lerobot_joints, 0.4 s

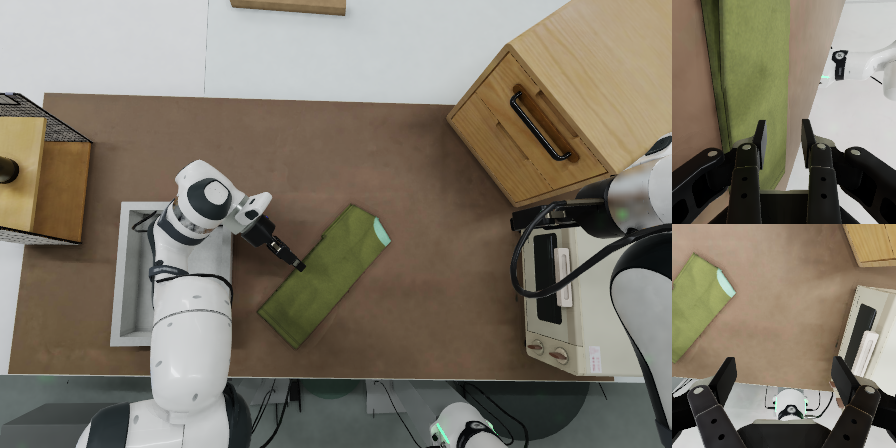R joints 1 0 3 -86 0 85 2, 548 -330 383, -2 4 -100, 7 -100 -4, 88. L joints 132 -47 -134 -96 -73 66 59, 474 95 65, -60 -68 -41, -26 -33 91, 33. Camera 478 23 897, 12 -3 -99, 1 -100 3
{"right_j1.pos": 1.3, "right_j2.pos": 0.4, "right_j3.pos": 2.7, "right_j4.pos": -85.6, "right_j5.pos": -0.3, "right_j6.pos": 85.0, "right_j7.pos": 2.5, "right_grip.pos": 100, "left_j1.pos": 131.8, "left_j2.pos": -46.9, "left_j3.pos": -133.6, "left_j4.pos": -96.4, "left_j5.pos": -73.3, "left_j6.pos": 65.7, "left_j7.pos": 59.1, "left_grip.pos": 37}

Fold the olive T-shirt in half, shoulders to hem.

{"right_j1.pos": 3.0, "right_j2.pos": 0.7, "right_j3.pos": 4.9, "right_j4.pos": -91.4, "right_j5.pos": -1.1, "right_j6.pos": 91.4, "right_j7.pos": 0.8, "right_grip.pos": 78, "left_j1.pos": 134.3, "left_j2.pos": -46.3, "left_j3.pos": -131.6, "left_j4.pos": -93.0, "left_j5.pos": -71.9, "left_j6.pos": 63.0, "left_j7.pos": 57.3, "left_grip.pos": 37}
